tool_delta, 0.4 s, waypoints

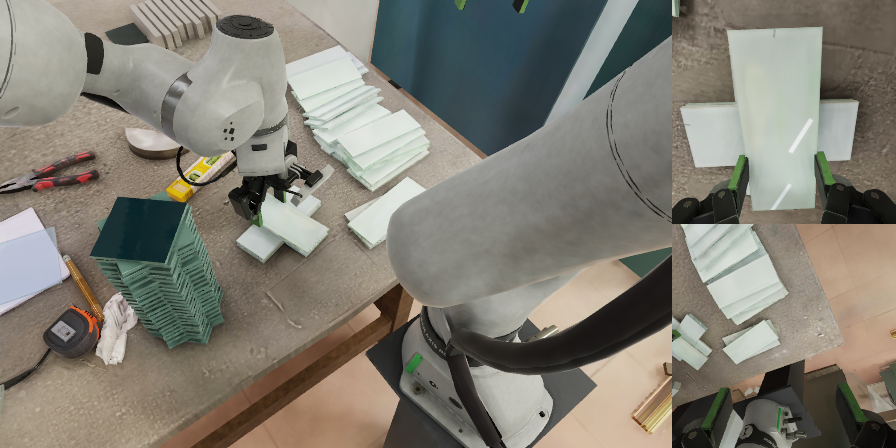R 227 388 684, -14 99 -7, 97 15 17, 91. L -114 667 526, -2 100 -2, -57 -3 -82, 61. Camera 710, 0 80 59, 100 -1 0

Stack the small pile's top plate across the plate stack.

R500500500 L492492513503501501459
